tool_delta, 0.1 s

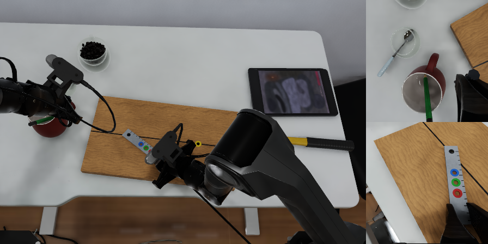R -28 810 271, -54 72 43, 62 -1 79, 25. L -262 703 368, 4 93 38, 83 18 -53, 3. Camera 844, 4 91 42, 100 -4 0

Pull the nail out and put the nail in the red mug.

R500500500500500500475 L489464492499493493497
